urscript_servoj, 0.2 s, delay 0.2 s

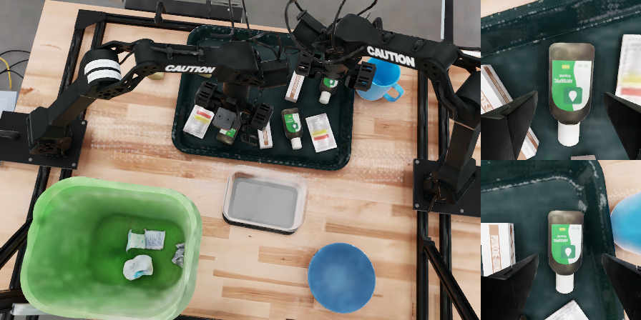R joints -35 115 82 -58 14 66, 245 -189 59, 19 -16 -97, -21 -97 12, 65. L joints 19 134 108 -69 10 126, 113 48 35, -19 5 -98, 28 96 0, 65. Camera -222 -1 953, 25 2 -97, 12 -99 1
servoj([-0.6033, 2.0060, 1.4283, -1.0105, 0.2432, 1.1503]) # right
rq_move(46) # right
servoj([0.3385, 2.3457, 1.8840, -1.2088, 0.1752, 2.1941]) # left
rq_move(46) # left

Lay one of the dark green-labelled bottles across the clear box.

rq_move(45) # right
servoj([0.3422, 2.3590, 1.8774, -1.1928, 0.1791, 2.1979]) # left
rq_move(158) # left
